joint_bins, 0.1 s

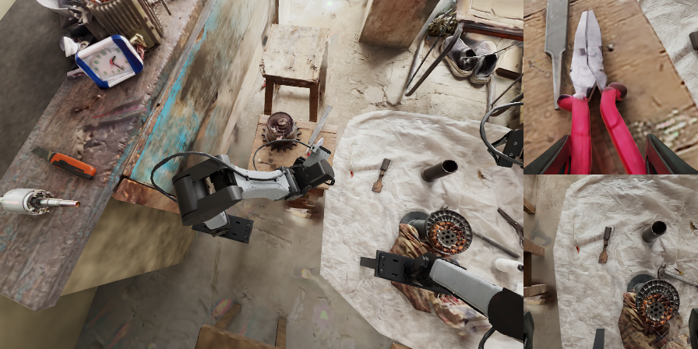R joints -12 77 99 -84 -5 -11, 276 -352 311, 49 -1 -87, 0 -100 2, 98. L joints -56 97 42 1 -28 -26, 272 46 30, 67 -17 -72, -33 -94 -9, 47. Camera -16 73 786, 27 17 -95, 23 -97 -11

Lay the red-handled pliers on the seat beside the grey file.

128 128 128 128 128 128 255 128 131 127 132 128 128 7
